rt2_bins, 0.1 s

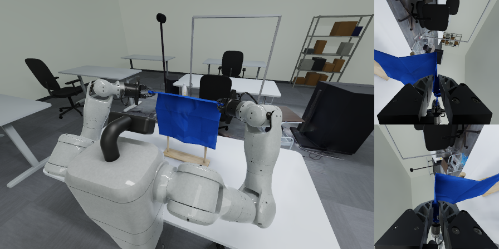R 458 -178 469, 69 69 -22, -33 3 -94, 9. L 494 185 468, 71 -65 -26, 32 -3 95, 9. Camera -225 -255 773, 80 27 -53, 32 -95 0

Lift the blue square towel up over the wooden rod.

0 132 127 126 128 131 129 255 131 128 126 128 131 128 255
